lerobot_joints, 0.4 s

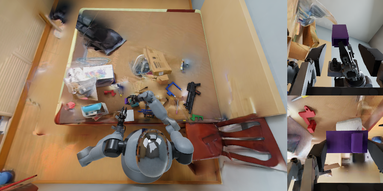R joints -35 89 -11 81 157 29 68, 409 236 214, -5 75 -66, -99 -10 -4, 62. L joints 90 -44 9 -93 -144 -6 63, 338 250 202, 98 -14 15, -8 38 92, 55. Camera 68 44 1454, 32 2 -95, 8 -100 1
{"right_j1.pos": -34.5, "right_j2.pos": 89.1, "right_j3.pos": -10.6, "right_j4.pos": 81.0, "right_j5.pos": 156.8, "right_j6.pos": 28.5, "right_j7.pos": 67.5, "right_grip.pos": 63, "left_j1.pos": 89.6, "left_j2.pos": -44.3, "left_j3.pos": 8.5, "left_j4.pos": -92.8, "left_j5.pos": -144.4, "left_j6.pos": -5.8, "left_j7.pos": 62.7, "left_grip.pos": 56}

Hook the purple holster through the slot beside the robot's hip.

{"right_j1.pos": -34.6, "right_j2.pos": 89.1, "right_j3.pos": -10.6, "right_j4.pos": 81.1, "right_j5.pos": 156.7, "right_j6.pos": 28.5, "right_j7.pos": 67.5, "right_grip.pos": 21, "left_j1.pos": 86.8, "left_j2.pos": -44.8, "left_j3.pos": 8.1, "left_j4.pos": -93.4, "left_j5.pos": -145.2, "left_j6.pos": -6.7, "left_j7.pos": 58.6, "left_grip.pos": 57}
